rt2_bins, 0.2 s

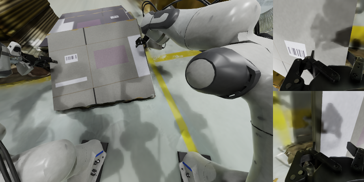R 820 64 195, 31 55 -77, -43 81 40, 88. L 574 775 189, 57 -26 -78, -12 91 -39, 87. Camera 125 10 605, 49 9 -86, 10 -99 -5

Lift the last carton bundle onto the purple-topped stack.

0 129 124 128 128 128 128 0 127 132 128 128 128 128 1
